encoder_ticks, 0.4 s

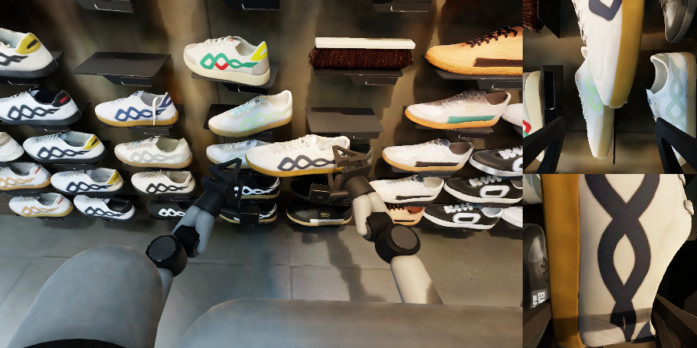R joints 26 17 -5 -125 -83 -14 -5, 544 -106 170, 94 35 -1, 2 0 100, 67. L joints 32 30 3 -130 -72 -21 1, 489 132 168, 88 -47 1, 1 -1 -100, 73. Torso joints 436. Base. Camera 65 63 622, 68 2 -73, 3 -100 0
2342,2238,1995,630,1100,1892,1988,67,2409,2385,2086,574,1230,1807,2056,73,436,0,0,2048

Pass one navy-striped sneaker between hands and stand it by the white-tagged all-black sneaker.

2343,2237,1996,630,1099,1890,1987,52,2394,2361,2053,576,1187,1834,2035,74,436,0,0,2048
